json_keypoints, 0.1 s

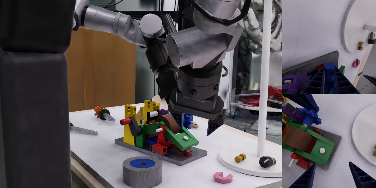R 310 -131 98, 37 56 -74, 69 -70 -18, 64. L 385 4 83, 14 -56 -82, 24 -78 57, 18. Camera -261 -909 385, 47 86 -21, 88 -48 0
{"right": {"points": [265.0, -197.8, 186.8, 280.7, -101.3, 105.3, 338.7, -160.3, 90.1]}, "left": {"points": [367.5, 70.8, 180.8, 389.3, -10.6, 93.4, 380.1, 19.0, 71.7]}}

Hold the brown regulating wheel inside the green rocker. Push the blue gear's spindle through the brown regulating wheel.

{"right": {"points": [265.0, -197.8, 186.7, 280.8, -101.5, 105.3, 338.6, -160.2, 90.1]}, "left": {"points": [365.3, 70.0, 180.8, 384.8, -4.6, 88.3, 380.0, 11.0, 76.8]}}
